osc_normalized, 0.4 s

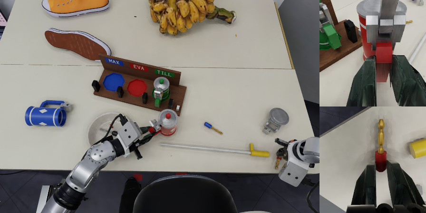R 175 -366 18, 9 -6 -99, 50 87 -1, 12. L 256 44 78, 46 -82 -33, -87 -49 0, 14. Camera 79 30 678, 39 -2 -92, -5 -100 0

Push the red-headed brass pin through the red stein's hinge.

[-0.055, -0.024, 0.128, 0.004, -0.081, -0.355, 1.00, 0.000, 0.000, 0.000, 0.000, 0.000, 0.000, 1.00]
